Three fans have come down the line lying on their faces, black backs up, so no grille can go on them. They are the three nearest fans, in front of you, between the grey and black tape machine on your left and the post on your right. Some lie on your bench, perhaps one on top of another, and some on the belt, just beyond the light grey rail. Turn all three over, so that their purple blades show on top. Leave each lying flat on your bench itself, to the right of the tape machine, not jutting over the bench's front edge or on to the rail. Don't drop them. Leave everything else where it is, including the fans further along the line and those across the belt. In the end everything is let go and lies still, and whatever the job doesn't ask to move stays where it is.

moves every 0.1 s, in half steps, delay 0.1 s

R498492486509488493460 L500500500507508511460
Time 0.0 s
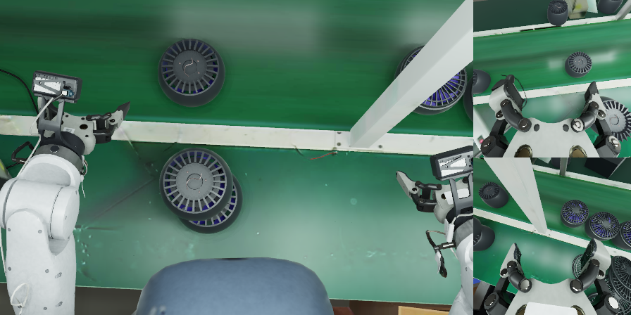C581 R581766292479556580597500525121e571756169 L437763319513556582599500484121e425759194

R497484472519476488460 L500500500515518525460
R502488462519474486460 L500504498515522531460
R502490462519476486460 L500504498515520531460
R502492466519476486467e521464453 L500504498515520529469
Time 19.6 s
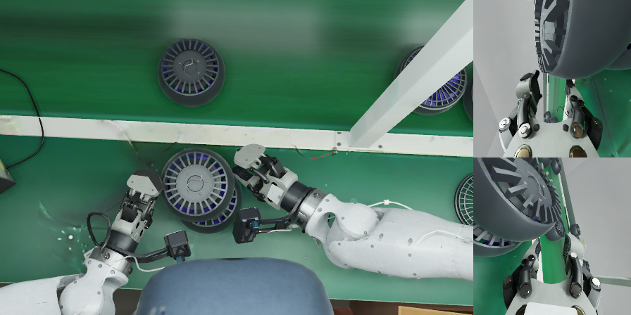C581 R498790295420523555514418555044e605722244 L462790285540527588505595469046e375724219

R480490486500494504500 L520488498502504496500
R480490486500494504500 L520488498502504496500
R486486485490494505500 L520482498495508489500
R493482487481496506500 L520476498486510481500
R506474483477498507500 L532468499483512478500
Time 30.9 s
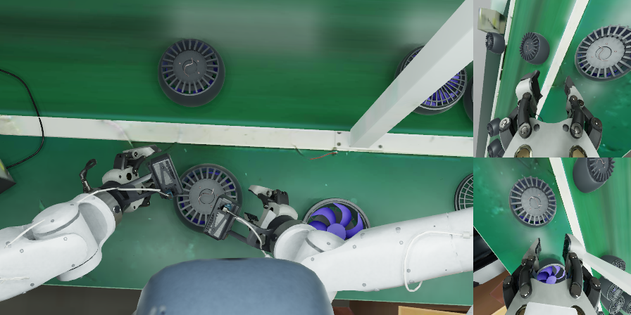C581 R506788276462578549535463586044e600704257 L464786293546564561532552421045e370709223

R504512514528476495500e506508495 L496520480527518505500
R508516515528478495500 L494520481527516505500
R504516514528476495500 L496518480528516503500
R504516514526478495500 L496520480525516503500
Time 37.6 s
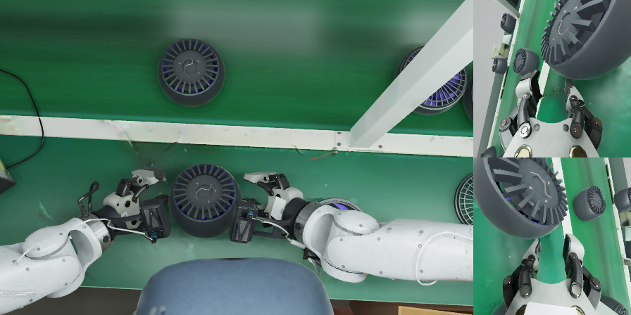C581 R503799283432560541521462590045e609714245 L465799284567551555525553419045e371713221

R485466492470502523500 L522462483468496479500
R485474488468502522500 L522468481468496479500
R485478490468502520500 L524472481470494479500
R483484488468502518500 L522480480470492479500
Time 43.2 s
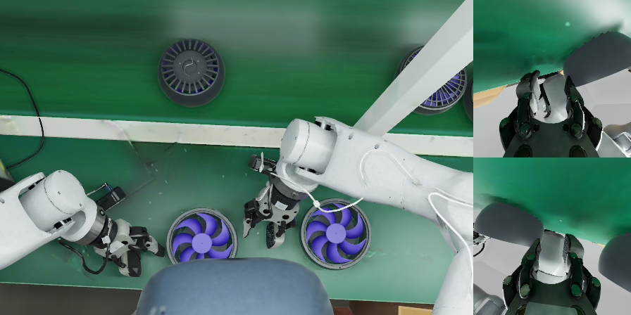C581 R508812258461572442592531477044e585717261 L459813248559572463578459546045e376717229

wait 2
R506470499 L496468500
R508440501 L494438499
R505420506 L496418504
R503412506 L498412504
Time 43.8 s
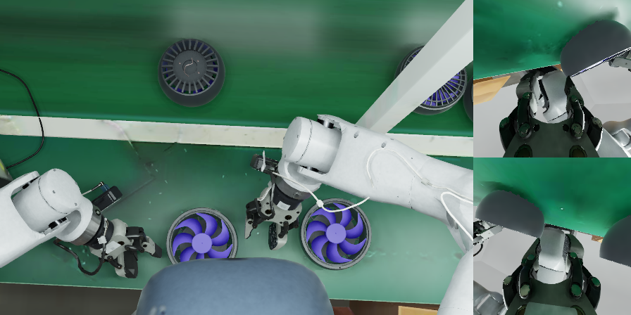C581 R509803258462572442593530477044e588714261 L458803248559572463579459547045e373714227

R501446506 L500446504
R501482506 L500482504
hold
hold
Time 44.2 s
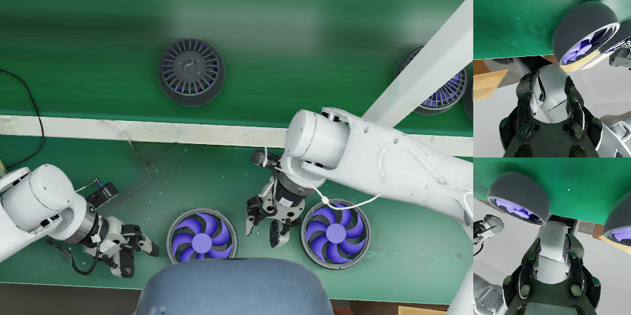C581 R509796259462572442592531477044e591709261 L458797248559572463579459546045e371709226

R503496510512490499500 L495496511513510505500
R506492519524480497500 L490492521525520509500
R503488526530476497500 L491488529531524509500
R503490528530476495500 L491490531529522509500
R503490530528476495500 L490490533529522509500
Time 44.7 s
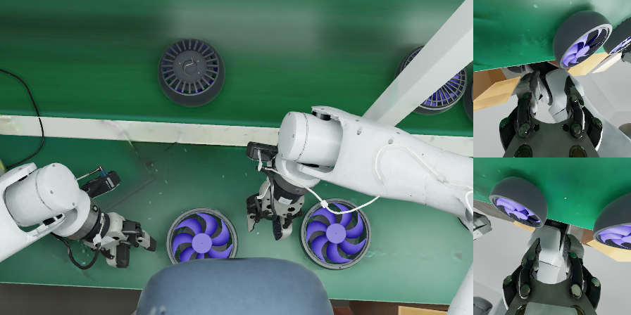C581 R510795263472583452595530497044e589704263 L456795254549582471587457525045e371707227

R504490534528476497500 L490490535529522509500
R502490536530476497500 L492488539529522509500
R502490536530476495500e479456512 L492490541531524509500
R500490538530474495500e477456513 L495490543531524509500
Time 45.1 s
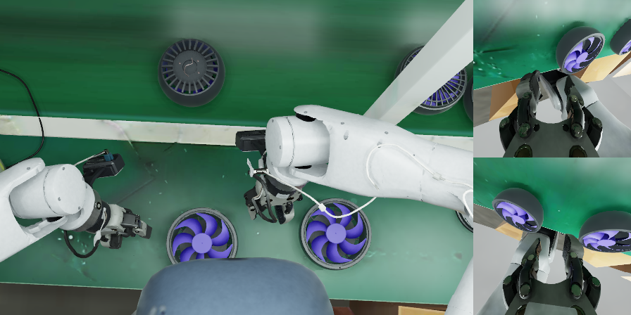C581 R511793270482592466595526519044e587697265 L453794262538591483592461501045e371705228

R503492542530474495500 L495490543529524509500
R499492542530476497500 L495490545529524509500
R499492542530476497500 L495492547529522509500
R499492544528476495500 L497492547529522509500
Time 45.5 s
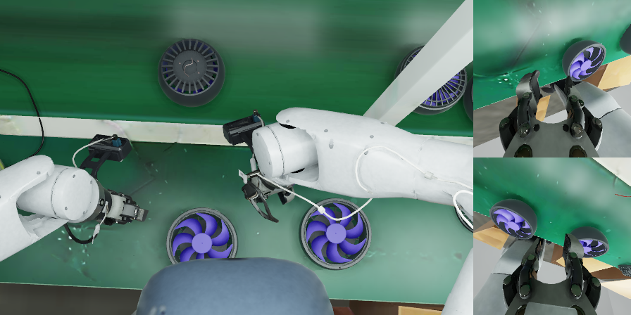C581 R512792279489598482591517538044e583691267 L451792271531595496593469480045e372704230

R497492545528476495500 L497492549529524511500
R495494547530476497500 L497492551529524511500
R497494547528476497500 L499494550529524509500
R497496547528476495500 L500496552529522509500
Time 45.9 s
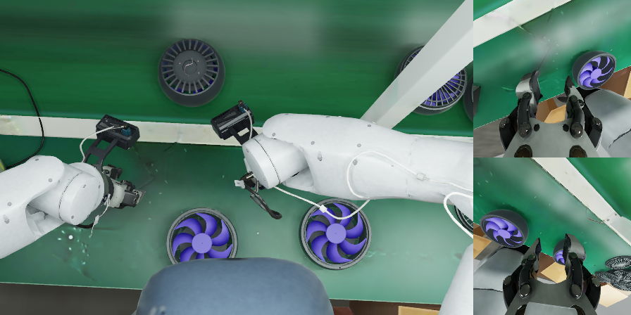C581 R512790290493600504582503557044e580686268 L450791283523596515589485457045e373703233

R495496549530476495500 L498496553529522509500
R493496547528476495500 L498496555529524509500
R493496549528476495500 L496498555529522511500
R493498549528476495500 L498500555529522511500
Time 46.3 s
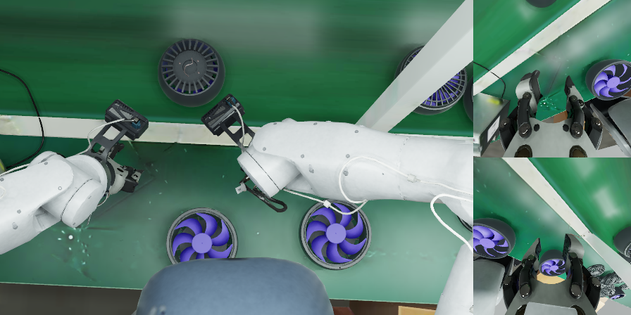C581 R511789301494597524571487569044e576683269 L449790295520592532581503441045e374703235

R493500547528476495500 L500500554527522509500
R491500547528476495500 L500500554527522509500
R491502547528476495500 L498500555529522511500
R491502549530476495500 L500504552529522511500
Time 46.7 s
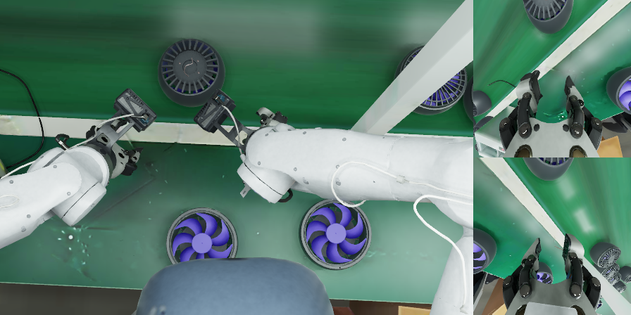C581 R509789310492591540560472575044e573681269 L449789305520586546571519432045e375704236

R491502547528476495500 L502504552529522509500
R491504547528476495500 L502504552527522509500
R489504547528478495500 L499508550527522511500
R491508545527478493500 L501508548529522511500
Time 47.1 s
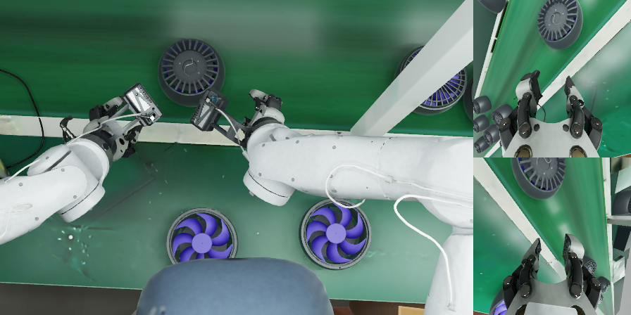C581 R507789322486580559544452576044e569682270 L449789318524574563555542428045e376705238

R489508543528476495500e487522505 L503510546527522511500
R488508541528476495500e489526505 L503512544527522511500
R490510541528478495500 L503510546527522511500
R488510540528478495500 L503512542527522511500
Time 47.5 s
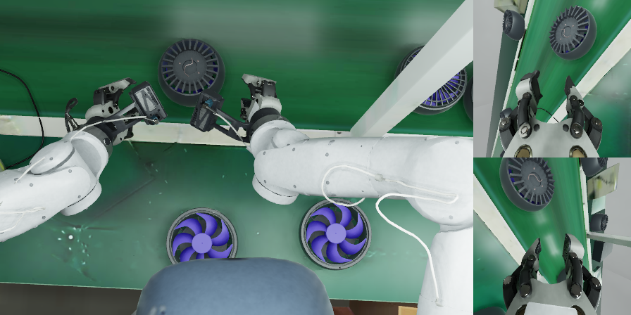C581 R504789331477566571529435570044e566686271 L450790328530561573540562432045e379707241

R488512538528478495500 L505512542529522511500
R488512538528478495500 L504514540527522511500
R488512536527478493500 L504514538527520511500
R488512534527476493500 L504512538529520511500
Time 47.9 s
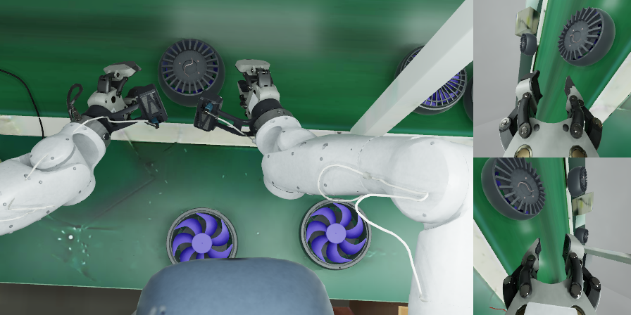C581 R502790339468553578518422560044e563691272 L452790336538549579526576441045e382710243

R487512528526478495500e494544499 L507516529525520509500
R494510517516488496500e502534498 L502512518515512506500
R495510513514490498500 L502512514513512507500
R492504517516486498500 L506508517517514506500
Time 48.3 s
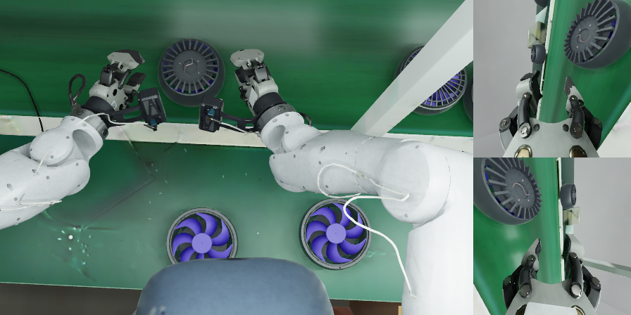C581 R499791344458540581508412547044e561698272 L453791342546537581514587453045e386714246

R494510515516486496500 L504510516515512506500
R495506511512492499500 L503510510511508505500
R495508507508492499500 L501508508509508505500
R492506505510490499500 L503508506511508505500
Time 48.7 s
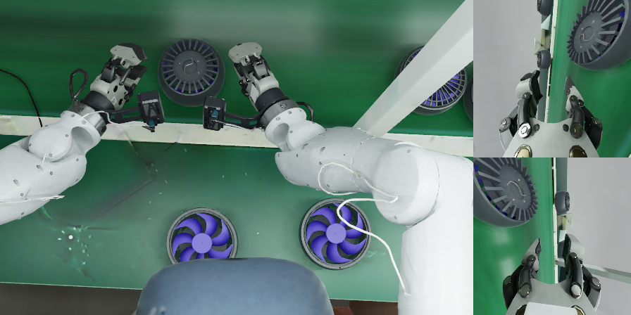C581 R499792347453534581503408540044e560703271 L454792345550531581508591460045e388716248

R495506507512492497500e510528495 L503506508511508505500e512518501
R493506507510492497500e511530495 L505510506511508505500
R499506510508494499500 L503506510510508503500
R499504508506494499500 L503508506506506501500
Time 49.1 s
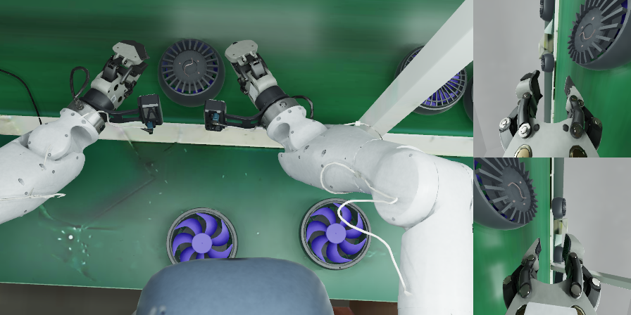C581 R497793348447528580499405532044e561707270 L455793346555526579502595468045e391719248

R498504502 L500504504
hold
hold
hold
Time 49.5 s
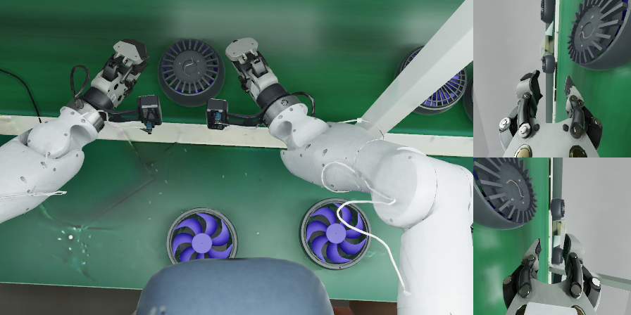C581 R497793349446527580499405531044e560711269 L455793347556525579502595469045e393722249

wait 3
R498530500 L504530502
R498560500 L506560501
R498570496 L508570499
R496564496 L504564500
R494560499 L502558502
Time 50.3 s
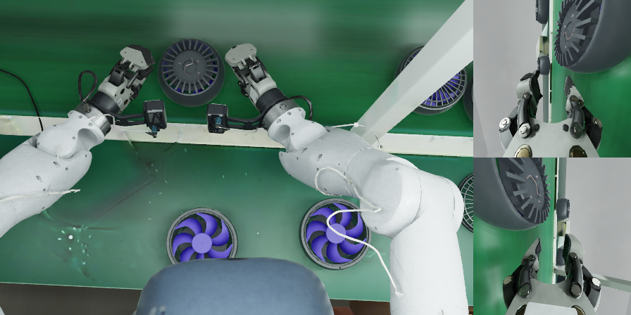C581 R497805349446527580498405531044e558720266 L456805347556524579502595469045e400728249

R496538498e493550477 L500538500
R496524498e498534482 L502522500
R500518504 L504516502
R492514501 L512512501
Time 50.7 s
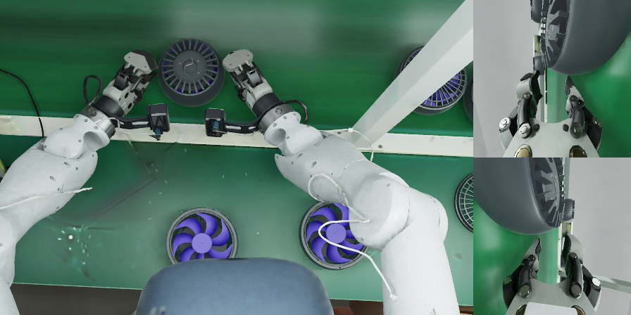C581 R496811349446527580498405531044e556728263 L457811347556525579502595469045e406733249

R482504498 L514506500
R480498500 L516500502
R480496500 L524498499
R482494498 L522492498
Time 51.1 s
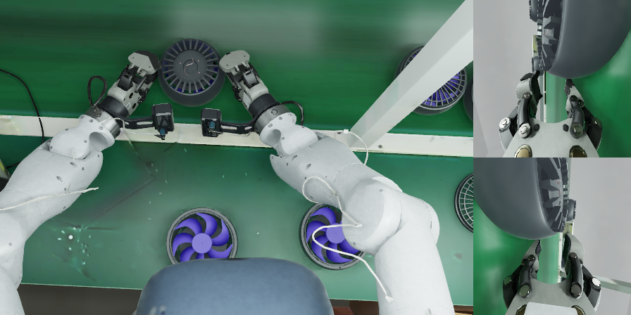C581 R494812349447527581498405531044e554730262 L458812348554525580502595469045e408734250

R481490496 L522488496
R481472494 L522470496
R483456494 L524456495
R483464496e518476514 L524464497502506498500
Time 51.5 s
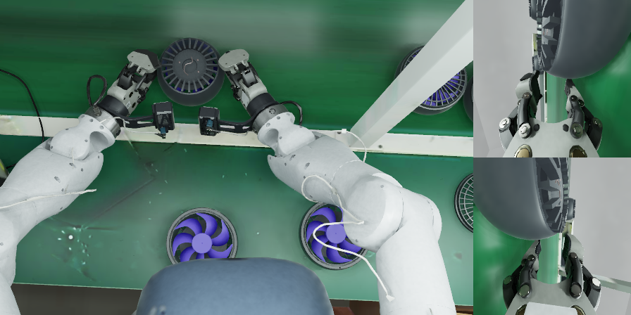C581 R493808349448528581498405532044e555727263 L458808348553526581501595469046e405732250

R483482496e510496503 L524482495500506498500
R485496494 L525494491
R485498494 L523494493
R485496494 L523494493502504498500
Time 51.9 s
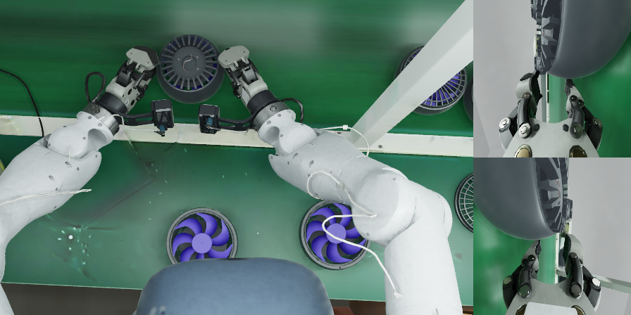C581 R494807350448528581498405531044e557725264 L458807348553526580501595468046e403729250

R483494494 L523494493
R483494494 L523494493500506496500
R485494496 L523494493500506496500
R483494496 L524494495
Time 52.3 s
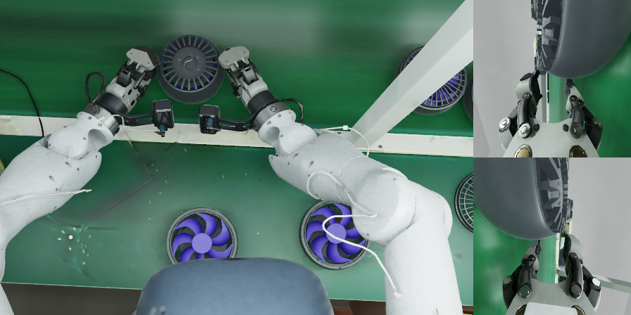C581 R494807349448528581498405531044e557725264 L458807348554526580501595469046e403729250

R483494494 L522494496
R483494494 L522494496
R483494494 L522494496
R483494494 L522494496
R483494494 L522494496
R483482494491498509500 L519482494493506491500
R485470492481496514500 L517470490482506484500
R480456484478494517500 L510456481478506480500
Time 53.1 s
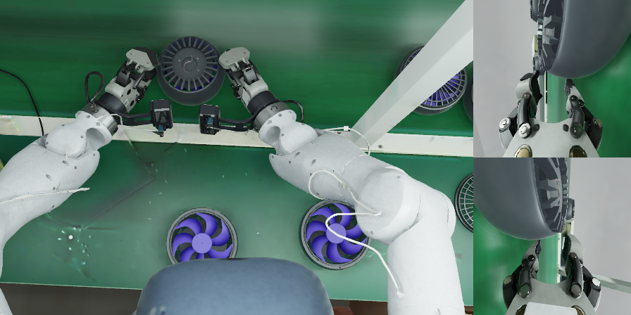C581 R494806349447531579500407536044e559723265 L458807348555529578503593464046e401728250

R479452474474494519500 L509450471478506478500
R472450461470494521500 L503450457475504477500
R469448453470496519500 L502450447473502475500
R466452445470496519500 L499456438471500477500
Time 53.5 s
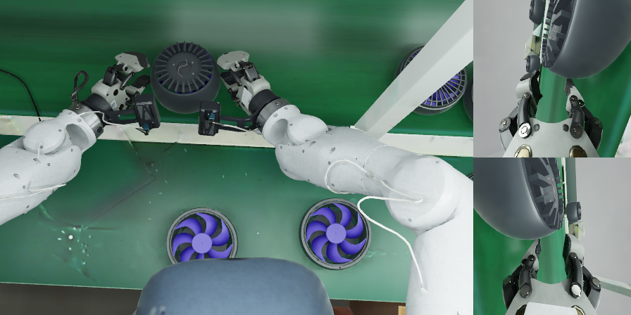C581 R492800343442540571510417555044e568713268 L455800341559535572515583447046e390721246

R463458442468496520500 L497458434471500477500
R471470459479496514500 L505468455484502484500
R469472457481496512500 L505474455484500484500
R466476443475498515500 L501476439478496480500
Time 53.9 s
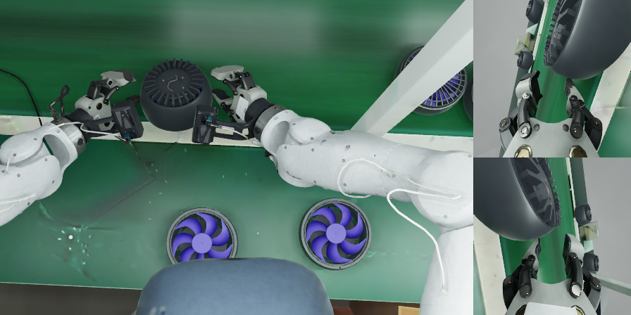C581 R488795333438548561517432571044e575706268 L450795330562541567527569433046e379713238

R467474451481496512500 L502478447482498484500
R466480449479496512500 L504486445482498484500
R463484442473498513500e519502494 L501486436478496482500
R464486448479498510500 L504490441480498484500
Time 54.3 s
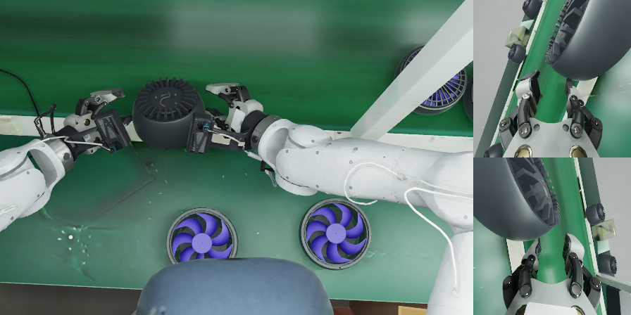C581 R485794324435553554521444580044e578705268 L447793320563544564536557426046e375710233

R466488445479500512500 L504492441480498484500
R463492434473500513500 L500496430478496482500
R465492441477498511500 L503496439482496484500
R466492443477498509500 L505496439480496484500
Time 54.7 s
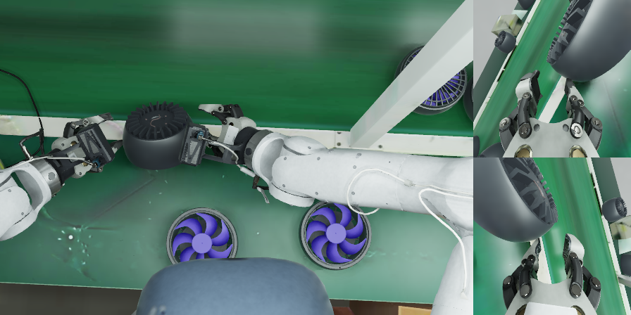C581 R481794313433559545525461589044e581706266 L442794308563548561546540421045e370705225

R463494436473500509500 L503496431476494481500
R466492445479500510500 L504496443480496484500
R466492443477500509500 L506496443480494484500
R465496435469502509500 L503494433474490481500
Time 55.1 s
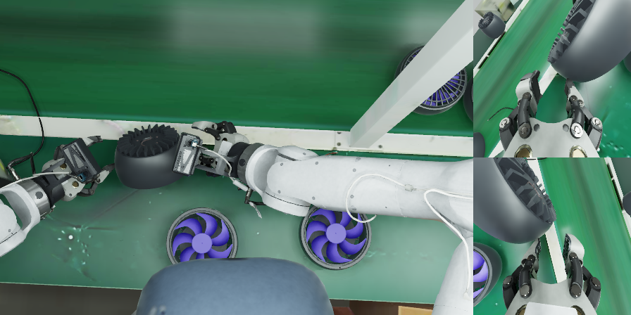C581 R478795303432564537529478593044e582707266 L438795297563552558554523419045e367702219

R467492451479500508500 L509496451482496486500
R471492455479502506500 L509494457482496486500
R468492445471506507500 L508494447474490481500
R468494445465506508500 L507498449468488481500
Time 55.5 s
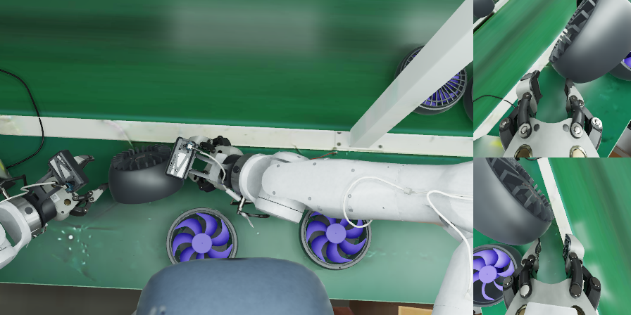C581 R475797294432568528535497594044e582709265 L435797286563556553562504422045e366698215

R471494455464508506500 L512498460468490481500
R479492474466510504500 L518494478470490481500
R482492484466510504500 L519494490470490481500
R483492490466512504500 L520492498470488483500
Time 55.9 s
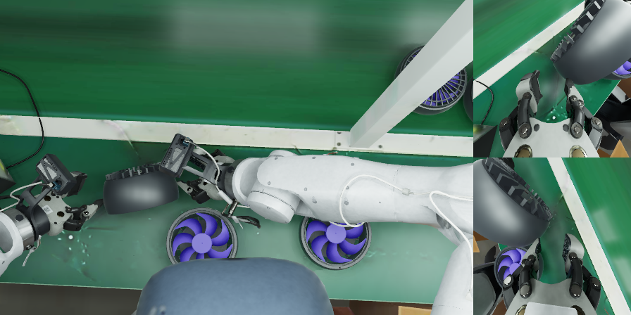C581 R474798289434573517542518589044e582711265 L434799281564561546568482429045e365696212

R485494488466514502500 L518492502470488487500
R487494487466514500500 L520492500470488487500
R487494487468514499500 L520492500470488487500
R485492488468514499500e490518497 L518492498471486489500
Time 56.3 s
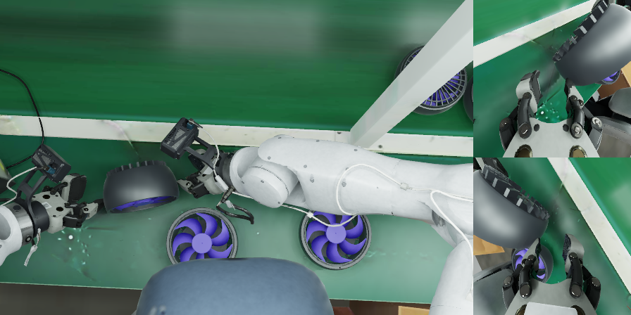C581 R475800288437578505554539574044e581713265 L433800279564568537574459447044e365696213

R486494485468514497500 L518492500471486489500
R487492487467516496500 L518492498469486491500
R487492487467516496500 L518492498469486493500
R487492489469514495500 L516490498471486493500
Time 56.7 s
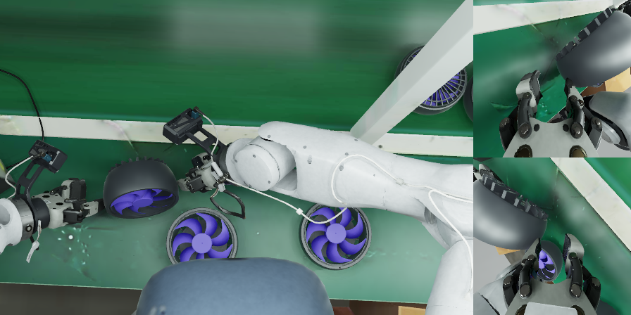C581 R475800286442581493565552555044e578715265 L433801277562574527578446469044e365696214

R489492489469514493500 L518488498469486493500
R489494487469516491500 L516492498470484497500
R489496487471516489500 L514494500470486499500
R489504487471514489500 L516502496470486499500
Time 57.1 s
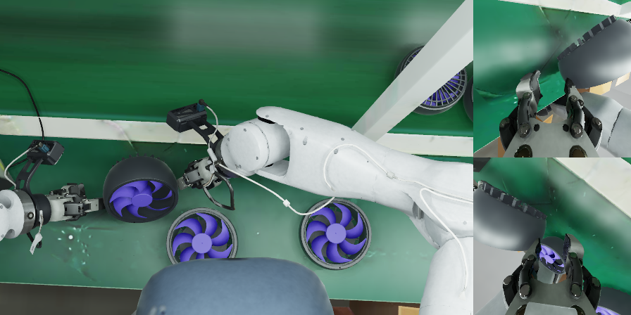C581 R476801285446583483575556536044e575717265 L433802276559579518580442490044e366697216

R489508489473512489500 L514508500472486501500
R489512489475512491500 L514512496472488501500
R487512489477512490500 L514512498474488503500
R489510489479510490500 L514508498478490502500
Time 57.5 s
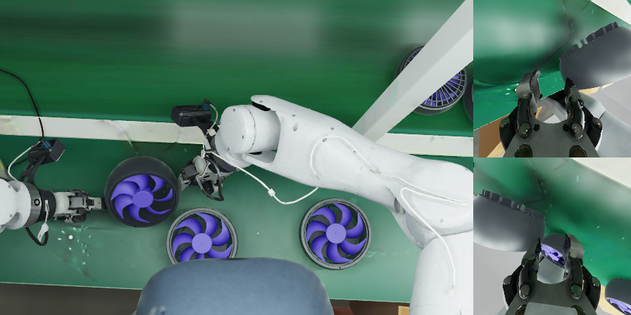C581 R477805283453584471584552515044e568719266 L433806274554584505583445514044e367699220

R489506491481508492500 L514504500482492502500
R489502491483506494500 L512500501484492502500
R489500491485506494500 L514498500484494502500
R489506491492504497500 L513504505492498499500
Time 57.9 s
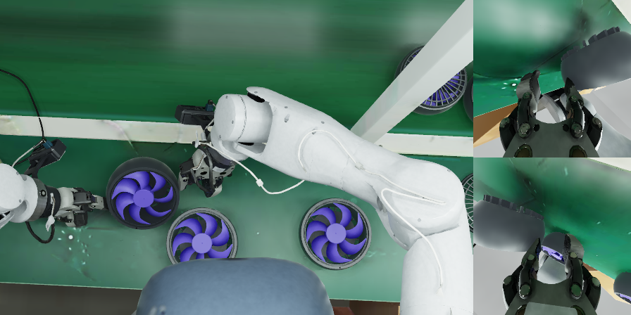C581 R477807283457583465588548505044e564720266 L433808273551586498583451526044e368701224

R489514493 L513510507
R489514495 L511514505
R490512499 L509514505
R490512501 L507514505
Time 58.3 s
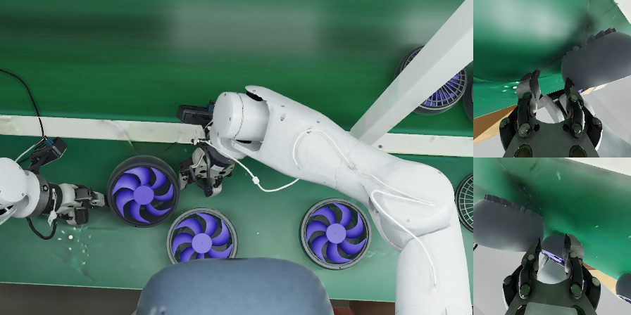C581 R477810284457583464588547503044e560722266 L433811275551586497583451527044e370703226

R490512503 L507512507e507518505
R490510505 L505512508e506518503
R492510505 L503512510
R496508504 L501510508
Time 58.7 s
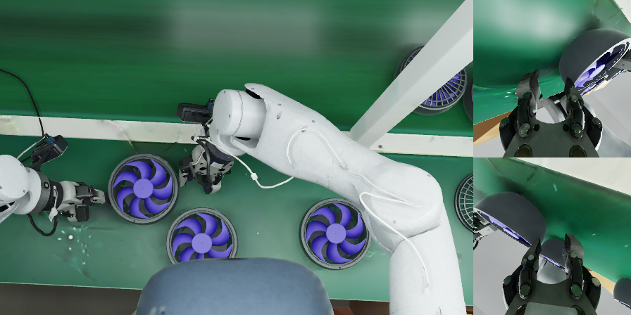C581 R476813286457583464588547503044e558723265 L432814276552585496583451527045e371706227

R500508504 L499508506
R511500505 L488500501
R521494506 L479492496
R521464506 L479464496
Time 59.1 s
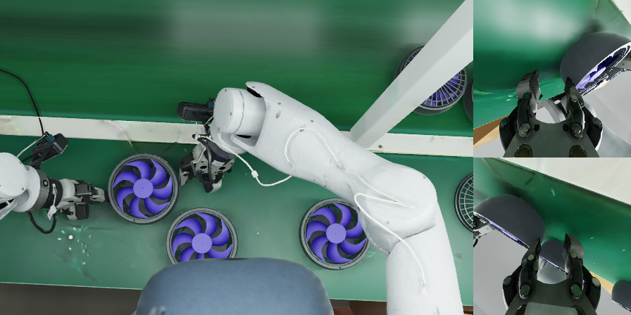C581 R478814286457582463588548503044e558722265 L431814276553585496583450527045e371705227

R515436504 L486436500
R505416506 L496416504
R503410508 L498410504
R501442506 L502444504
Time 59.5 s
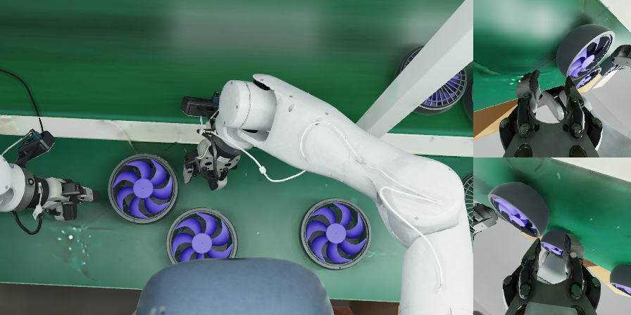C581 R479802286457582463588547503044e564718267 L429802276552585495583451527045e368701223

R501478506e508500499 L500480504
Re502510496
hold
hold
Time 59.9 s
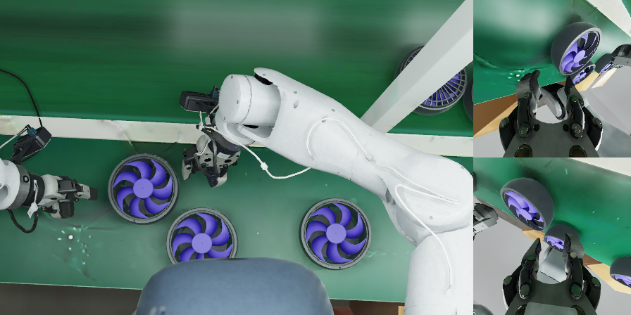C581 R479797287457582463588548504044e566716267 L429798276552585496583450527045e367698220

hold
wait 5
R506470485500500500540 L492470485500500500540
R513440468500500500540 L485440469500500500540
R514422464500498502532 L478426468500498502532
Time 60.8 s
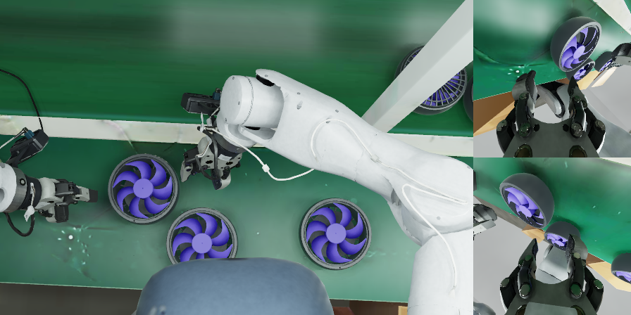C581 R481791284457582463588547503076e570714267 L427792273552585495583451527078e366695216

R516422464500498502514 L481424470502500502513
R510454481502500500505 L490454485
R504484496 L496486498
hold
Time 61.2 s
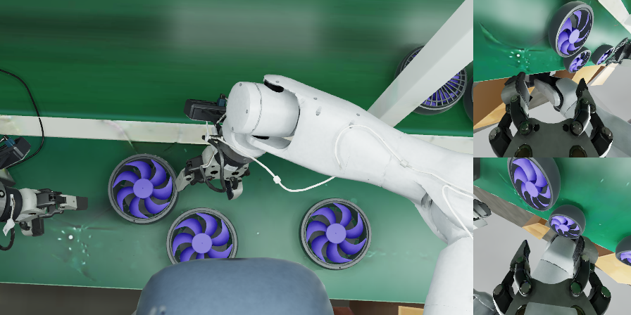C581 R483782279457583463588547503089e577710267 L425782269552585496583451527090e364689208

hold
hold
hold
hold
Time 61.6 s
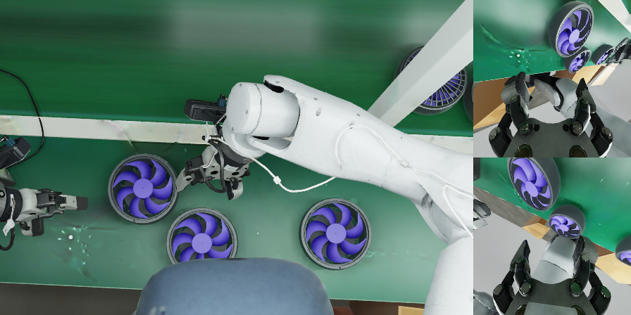C581 R483782279457583463588547503089e577710267 L425782269552585496583451527090e364689208

hold
hold
hold
hold
